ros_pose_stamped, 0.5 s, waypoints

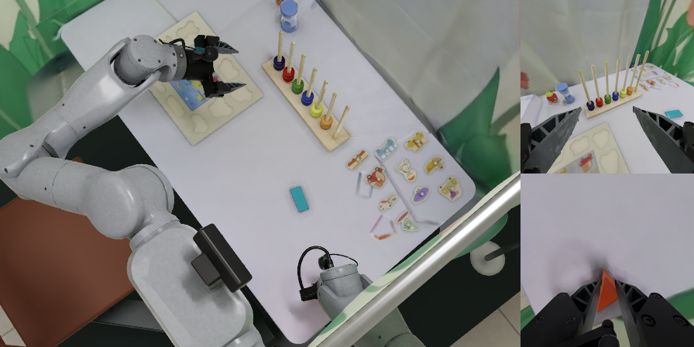R 250 -109 24, 4 13 -99, 94 -35 -1, 19. L 360 392 214, 76 -33 -57, -40 -92 -1, 78. Camera 15 -169 1780, 15 21 -97, 81 -59 0
right_pose: {position: {x: 0.2495, y: -0.1091, z: 0.0241}, orientation: {x: -0.821, y: -0.567, z: -0.056, w: 0.043}}
right_gripper: {position: 0.0190}
left_pose: {position: {x: 0.3597, y: 0.3922, z: 0.2144}, orientation: {x: 0.866, y: -0.182, z: 0.457, w: 0.092}}
left_gripper: {position: 0.0784}

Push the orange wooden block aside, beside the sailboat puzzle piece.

right_pose: {position: {x: 0.2509, y: -0.1096, z: 0.0405}, orientation: {x: -0.822, y: -0.565, z: -0.058, w: 0.042}}
right_gripper: {position: 0.0182}
